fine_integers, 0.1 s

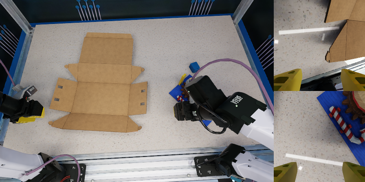R 189 -180 98, 33 17 -93, 11 -98 -14, 55. L 199 380 84, -15 -43 -89, 12 -90 42, 47. Camera -1 6 696, 42 -1 -91, -5 -100 -1
18928,-17970,9789,-29327,-1250,-5180,5470,19929,38029,8440,26898,1126,-2324,4715

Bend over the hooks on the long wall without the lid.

16240,-12106,9861,-27699,3352,-5521,5602,19182,36491,7417,26182,967,-2523,4033
